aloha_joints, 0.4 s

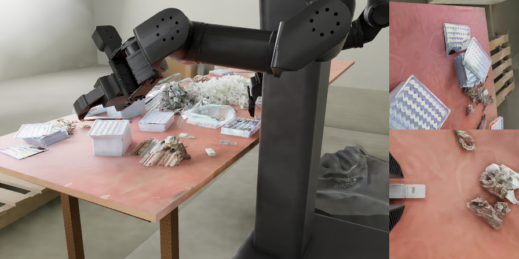R joints 41 -9 9 -121 -62 12 -67, 170 -276 22, 21 -35 -91, -85 -53 1, 31. L joints 32 10 21 -128 0 39 -33, 358 338 144, 76 -20 -62, -25 -97 0, 94. Camera -284 979 391, 47 -82 -31, -87 -50 0
[0.554, 0.176, 0.374, -2.241, -0.005, 0.689, -0.570, 1.00, 0.707, -0.157, 0.155, -2.112, -1.089, 0.203, -1.175, 0.33]

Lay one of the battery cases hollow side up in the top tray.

[0.554, 0.176, 0.374, -2.241, -0.005, 0.689, -0.570, 1.00, 0.678, -0.247, 0.228, -2.077, -1.140, 0.092, -1.199, 0.12]
